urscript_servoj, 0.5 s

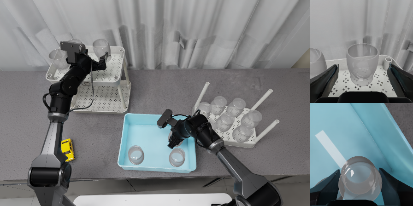R joints 32 88 -76 3 63 -24, 303 -106 91, 26 17 -95, 79 -60 11, 61. L joints -1 104 -111 -30 28 27, 568 222 319, 94 -26 -23, -26 -96 3, 83. Camera 1 -8 852, 52 -1 -85, -2 -100 0
servoj([0.5521, 1.5388, -1.3332, 0.0542, 1.1033, -0.4113]) # right
rq_move(98) # right
servoj([-0.0156, 1.8147, -1.9444, -0.5191, 0.4831, 0.4639]) # left
rq_move(43) # left

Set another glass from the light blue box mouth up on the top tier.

servoj([0.4962, 1.4096, -1.5378, 0.3981, 0.8594, -0.4813]) # right
rq_move(125) # right
servoj([-0.0359, 1.4263, -1.6845, -0.5125, 0.7739, -0.1545]) # left
rq_move(40) # left
